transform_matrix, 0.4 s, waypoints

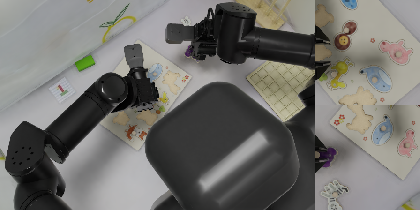R 334 -238 60, 13 16 -98, 81 -58 1, 11. L 299 -16 65, 0 0 -100, -41 -91 1, 27. Camera 115 66 1236, 13 -9 -99, -59 -81 0
right matrix: 0.566 0.814 0.127 0.334 0.798 -0.580 0.163 -0.238 0.207 0.009 -0.978 0.060; gripper: 0.011
left matrix: 0.910 -0.414 -0.003 0.299 -0.414 -0.910 -0.004 -0.016 -0.001 0.005 -1.000 0.065; gripper: 0.027

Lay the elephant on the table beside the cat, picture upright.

right matrix: 0.788 0.592 0.170 0.342 0.580 -0.806 0.119 -0.261 0.208 0.005 -0.978 0.048; gripper: 0.000
left matrix: 0.749 -0.663 0.006 0.291 -0.663 -0.749 -0.003 -0.041 0.007 -0.002 -1.000 0.062; gripper: 0.028
